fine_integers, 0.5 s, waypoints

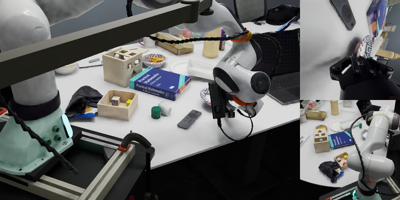R 567 -413 31, 63 39 -67, 59 33 74, 15. Camera -514 -541 666, 80 33 -50, 39 -92 0
56662,-41278,3103,12859,22240,9952,1546

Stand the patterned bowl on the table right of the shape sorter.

57228,-41373,1938,12924,22118,9953,1518
